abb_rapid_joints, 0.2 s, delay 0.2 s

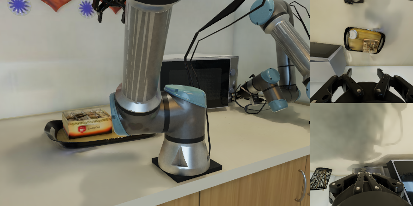R joints 99 -47 149 -248 -104 9, 466 -254 44, 84 -10 -53, 12 99 0, 0. L joints 73 -126 112 -104 -81 -16, 377 470 431, 49 2 -87, -4 100 0, 87. Camera -603 833 372, 85 -47 -23, -49 -87 0
T_ROB_R: MoveAbsJ [99.3,-47.5,148.6,-248.0,-103.8,8.8], vmax, fine, tool0;
T_ROB_R: g_MoveTo 0.0;
T_ROB_L: MoveAbsJ [73.2,-126.2,111.6,-103.5,-80.8,-16.4], vmax, fine, tool0;
T_ROB_L: g_MoveTo 87.4;

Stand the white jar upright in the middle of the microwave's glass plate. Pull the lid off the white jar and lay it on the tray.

T_ROB_R: MoveAbsJ [111.3,-72.8,157.5,-228.1,-117.5,18.9], vmax, fine, tool0;
T_ROB_R: g_MoveTo 41.5;
